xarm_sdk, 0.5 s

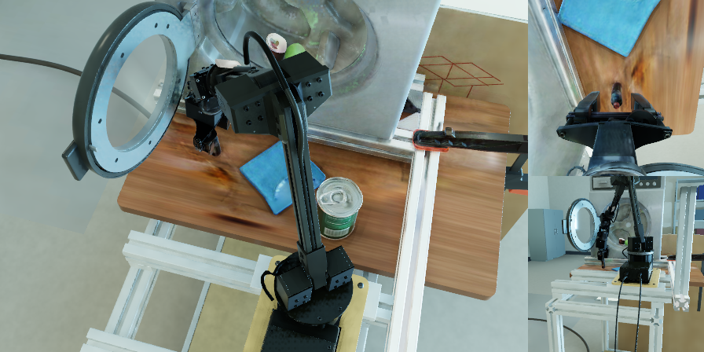R 234 219 57, 8 8 -99, -99 15 -7, 42. Camera -269 -17 864, 48 14 -86, 28 -96 -1
arm.set_servo_cartesian([234.3, 219.1, 56.6, -176.0, 5.5, -98.2])
arm.set_gripper_position(719)

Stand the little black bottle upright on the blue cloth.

arm.set_servo_cartesian([232.5, 218.1, 39.5, -176.6, 4.6, -98.5])
arm.set_gripper_position(658)
